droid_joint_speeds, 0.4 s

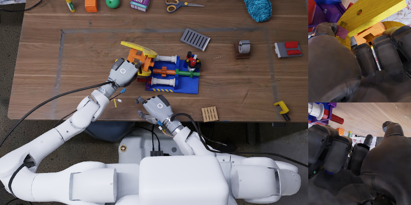R joints -55 -48 -69 -133 -59 -32 -9, 325 111 109, 31 51 -80, -90 -12 -43, 29, tips -57 -149 230, -55 -185 229, -25 -142 130, -7 -151 124, 12 -154 121. L joints 56 74 40 -127 52 14 17, 484 115 138, 53 -18 -83, 75 -34 56, 28, tips -53 147 226, -54 185 227, -20 146 129, -1 148 123, 18 153 118. Camera -14 54 1279, 29 -1 -96, -2 -100 0

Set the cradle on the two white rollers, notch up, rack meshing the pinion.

[0.00, 0.00, 0.00, 0.00, 0.00, 0.00, 0.00, 0.67, 0.000, 0.000, 0.000, 0.000, 0.000, 0.000, 0.000, 0.000, 0.000, 0.000, 0.000, 0.000, 0.000, 0.000, 0.000, -0.22, -0.10, -0.04, 0.27, 0.46, -0.59, 0.06, 1.00, 0.000, 0.000, 0.000, 0.000, 0.000, 0.000, 0.000, 0.000, 0.000, 0.000, 0.000, 0.000, 0.000, 0.000, 0.000]
